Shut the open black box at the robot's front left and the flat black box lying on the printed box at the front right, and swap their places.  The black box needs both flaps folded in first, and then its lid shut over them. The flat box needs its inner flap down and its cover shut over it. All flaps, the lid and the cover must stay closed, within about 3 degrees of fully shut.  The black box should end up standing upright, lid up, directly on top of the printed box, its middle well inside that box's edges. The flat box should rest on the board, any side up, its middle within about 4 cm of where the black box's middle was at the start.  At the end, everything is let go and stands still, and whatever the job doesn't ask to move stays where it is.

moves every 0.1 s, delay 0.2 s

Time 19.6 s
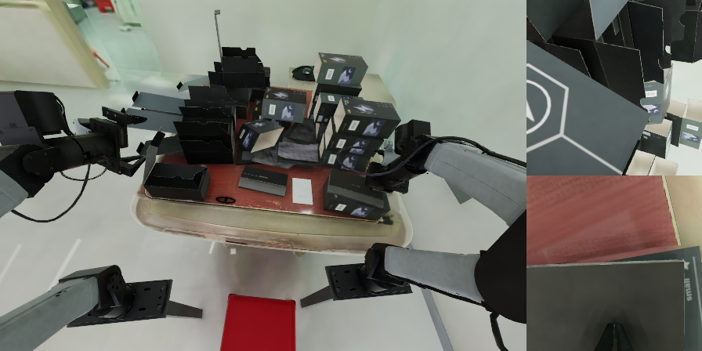C552 R590618336509594533595502470000 L426581341531550581519414546097

R509479498504492499500 L525517507491503503500
R505477502506488499500 L522521507491503503500
R500476501506485500500 L522525508491504503500
R499473501507483500500 L526532508489506503500
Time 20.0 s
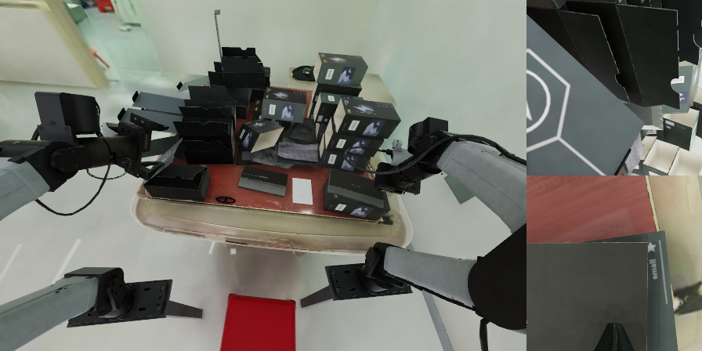C552 R593614332508595532597501474000 L436588342534559573525419553097

R498477503507486500500 L520525507492504503500
R495474504507483500523 L516529506494503502500
R492469503507480500523 L514534505495502502500
R493471504507482500515 L512539501493502501500
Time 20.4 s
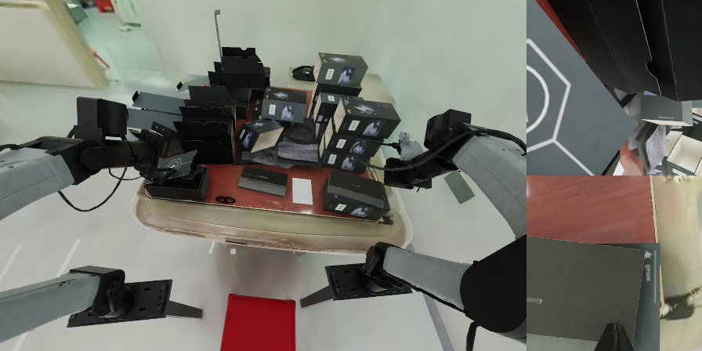C552 R594606332503593536599502487004 L442596344536565567530424558097

R491468505509480500526 L510548497492501501500
R489465504509477501525 L508548498494501501500
R487459505511474500536 L507540496493501501500
R486457507512472500526 L505529495493501501500
